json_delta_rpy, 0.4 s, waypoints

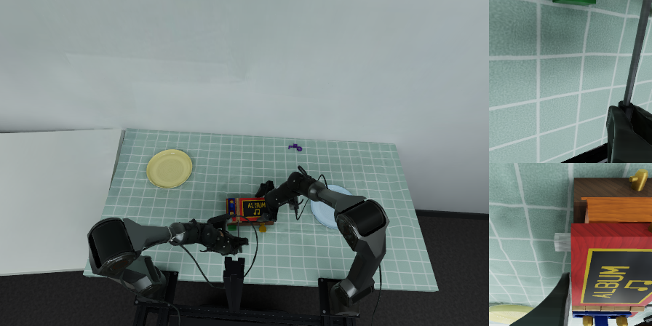R 269 -28 65, -4 50 -87, -100 -10 -1, 86. L 116 42 60, 5 -48 -87, 6 -87 49, 10. Camera -141 30 1025, 53 1 -85, 6 -100 3

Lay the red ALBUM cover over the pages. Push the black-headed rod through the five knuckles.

{"right": {"grip": 0.74}, "left": {"position": {"x": 8.8, "y": 0.5, "z": -0.4}, "rotation": {"roll": -0.2, "pitch": 0.1, "yaw": 0.5}, "grip": 0.00}}
